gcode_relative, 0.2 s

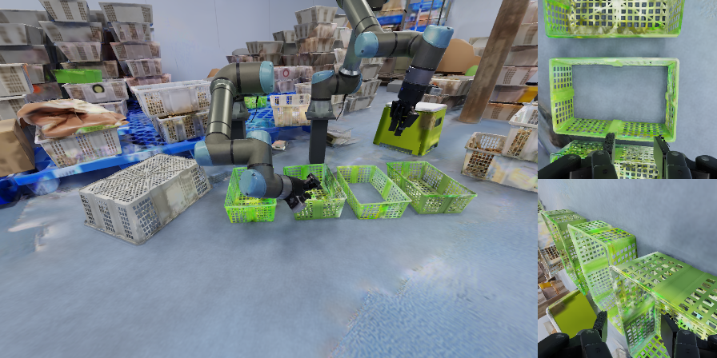R 653 155 178, -60 65 -46, -7 -62 -78, 53. L 516 458 365, -13 -10 -99, 98 10 -14, 39. Camera 1374 49 626, -87 -7 -48, -7 100 -3

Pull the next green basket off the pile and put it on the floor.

M2
